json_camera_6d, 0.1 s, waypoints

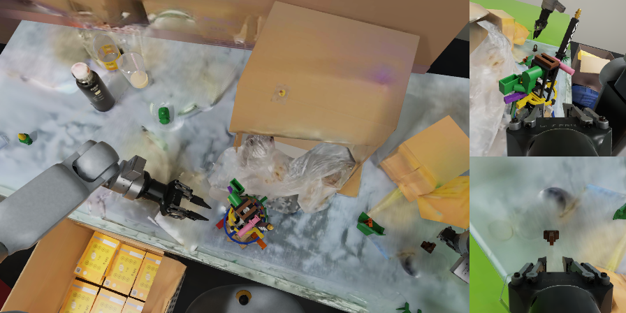R 593 238 1047, 16 16 97, -76 -60 22, 27. L -73 144 942, 82 42 39, -16 82 -54, 32. Camera 1158, 0 -34 -94
{"right": {"position": [0.593, 0.238, 1.047], "rotation": [-0.625, 0.780, -0.026, -0.765, -0.604, 0.224], "gripper": 0.027}, "left": {"position": [-0.073, 0.144, 0.942], "rotation": [0.550, -0.383, -0.742, -0.161, 0.823, -0.544], "gripper": 0.032}}

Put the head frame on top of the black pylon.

{"right": {"position": [0.596, 0.240, 1.048], "rotation": [-0.625, 0.780, -0.028, -0.764, -0.604, 0.226], "gripper": 0.028}, "left": {"position": [-0.073, 0.143, 0.942], "rotation": [0.553, -0.370, -0.746, -0.169, 0.828, -0.535], "gripper": 0.031}}
